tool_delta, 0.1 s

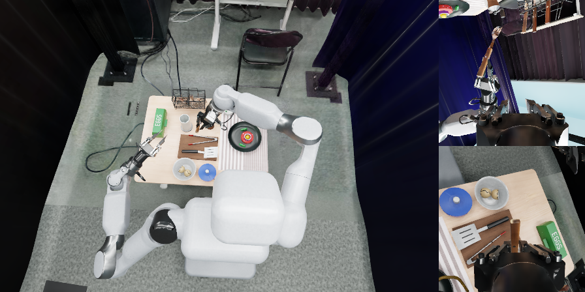R -102 1080 506, -44 90 -6, -83 -38 41, 15. L -261 1005 439, 68 -19 71, -73 -21 65, 32. Camera 1351, 1 94 35, 100 -1 0

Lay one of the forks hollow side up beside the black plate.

R491464507499499482485 L500500500500500500501
